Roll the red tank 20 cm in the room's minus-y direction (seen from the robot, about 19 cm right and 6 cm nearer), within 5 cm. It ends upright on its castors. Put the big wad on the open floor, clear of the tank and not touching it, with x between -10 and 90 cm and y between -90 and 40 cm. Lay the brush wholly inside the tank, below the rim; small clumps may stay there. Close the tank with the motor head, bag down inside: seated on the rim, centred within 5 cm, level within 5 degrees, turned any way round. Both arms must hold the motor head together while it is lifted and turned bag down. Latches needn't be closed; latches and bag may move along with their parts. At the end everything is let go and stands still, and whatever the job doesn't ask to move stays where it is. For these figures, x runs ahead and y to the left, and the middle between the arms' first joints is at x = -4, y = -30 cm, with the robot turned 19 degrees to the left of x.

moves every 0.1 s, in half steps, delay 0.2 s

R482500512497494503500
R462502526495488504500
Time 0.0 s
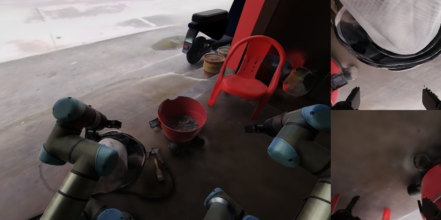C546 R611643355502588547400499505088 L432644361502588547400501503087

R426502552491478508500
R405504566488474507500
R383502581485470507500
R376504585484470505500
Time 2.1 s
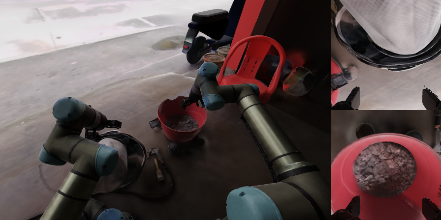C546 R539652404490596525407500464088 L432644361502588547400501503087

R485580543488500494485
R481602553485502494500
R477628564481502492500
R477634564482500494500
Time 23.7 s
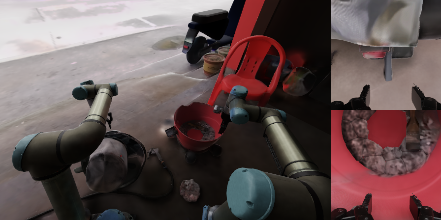C546 R595688388500600500549500587057 L402696394525585453405511471062

R544500472
R538500474
R522482485
R508462494
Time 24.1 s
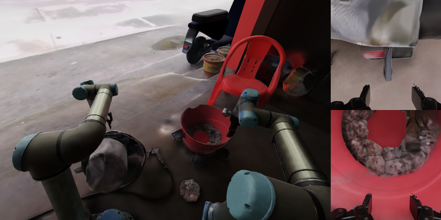C546 R605688382500600500549500587057 L402696394525585453405511471062

R494448502
R490450503
R493470501
R497486500
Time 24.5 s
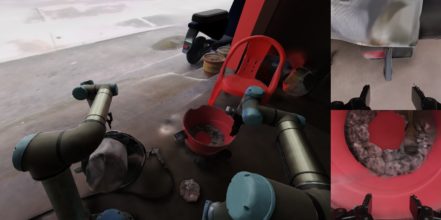C546 R607682381500600500549500587057 L402696394525585453405511471062

hold
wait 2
L507520489
L514540479
L523570461
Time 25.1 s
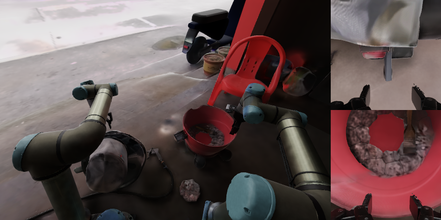C546 R606679382500600500549500587057 L402696394525585453405511471062

L528582455
L526578456
L521562465
L514544476
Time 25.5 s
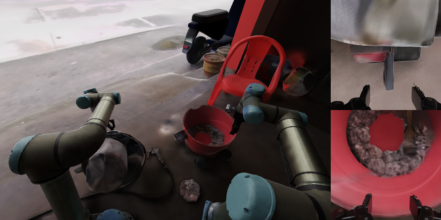C546 R606679382500600500549500587057 L406708387525585453405511471062

L512534480
L508518491502500499460
L503506497502500499460
L501500502500500500460
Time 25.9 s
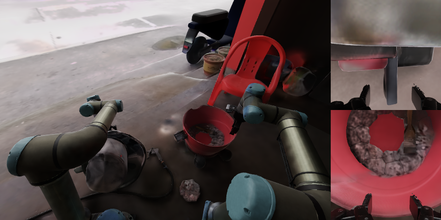C546 R606679381500600500549500587057 L408716382525585453405511471062

L500498500500500500460
L500498500500500500468
L501500502500500500480
L501500502500500500485
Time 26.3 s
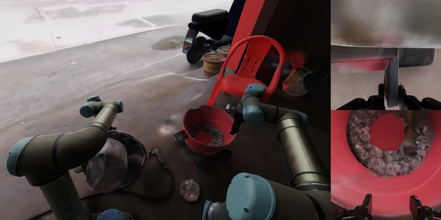C546 R606679381500600500549500587057 L408717382525585453405512471018

L501500502500500500485
L500500500500500500485
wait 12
R480498501498514501500 L500494497503500500490
R460496501498528504500 L501488494507500502490
R424490505493556508500 L487484487510492502490
R405486507490570510500 L474484480508484501490
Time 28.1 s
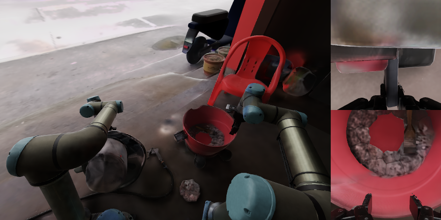C546 R605679381500600499552501585057 L409717382525585454405512471016

R383482507486586508500 L457490475506474501490
R379482505483590508500 L452494472503470500490
R376482505481592505500 L448498470502466499490
R376482505478592505500 L447500466500466497490
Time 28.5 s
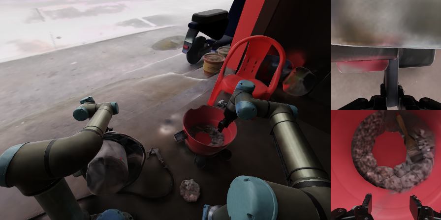C546 R584676382492599494587510547057 L403714378529587461409512459016

R377484504477590500500 L455504469497470497490
R377486504476592502500 L462508474496474498490
R382490503475590497500 L477512488495486497490
R383492504472590497500 L486514496495494497490
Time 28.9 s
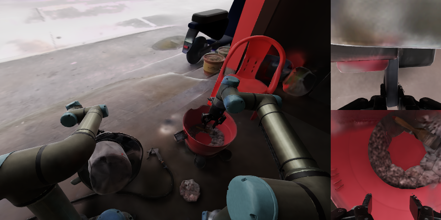C546 R565673382485598487599514498057 L395715374537587467418513444016

R387496503470588491500 L496510501
R389498505470590491500 L499504498
R392502502469588487500 L500502497499500498514
R394506503466588486500 L500500497499500498506
